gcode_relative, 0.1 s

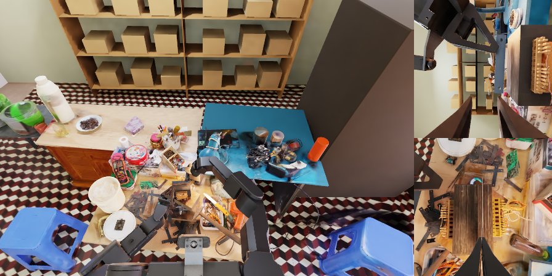R 535 64 302, -3 53 -85, 100 5 0, 1. L 469 140 313, 95 -30 1, 1 0 -100, 31. Camera -96 -25 1340, 68 -2 -73, -1 -100 2

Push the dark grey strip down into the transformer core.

T1 G91 G1 X0.5 Y-0.7 Z1.8 A0.1 B-0.4 C-0.1 S0.0
T2 G91 G1 X-0.3 Y0.7 Z-0.2 A0.0 B0.0 C0.0 S31.5
